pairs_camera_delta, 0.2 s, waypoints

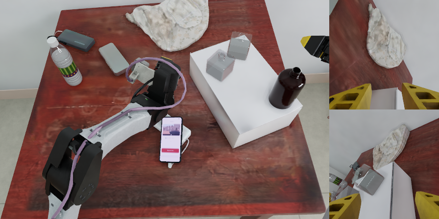R 444 -208 808, -61 -53 59, 71 -5 70, 58. L -11 -140 857, -5 -65 76, 39 -71 -58, 32. Camera 847, -6 -51 -86

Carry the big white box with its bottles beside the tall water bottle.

R: position x=+0 y=+12 z=+25 rotation rx=+1.5 ry=-5.3 rz=-3.3 grip=-4 | L: position x=+35 y=+4 z=+8 rotation rx=+5.9 ry=+6.7 rz=-8.5 grip=-3
